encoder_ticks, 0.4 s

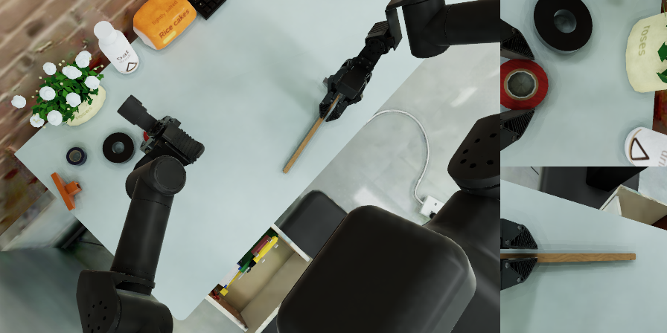R joints -29 -83 73 -95 -14 -17 44, 266 -333 22, -7 51 -86, 99 15 1, 12. L joints -54 12 -80 -68 106 16 63, 549 9 17, 50 5 -86, 11 -99 0, 62. Camera 199 22 998, 11 -12 -99, -73 -69 0
1717,1103,2881,973,1891,1852,2553,12,1429,2186,1136,1278,3255,2229,2768,62

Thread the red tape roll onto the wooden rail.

1717,1103,2881,971,1892,1853,2552,0,1415,2210,1153,1218,3280,2242,2817,21
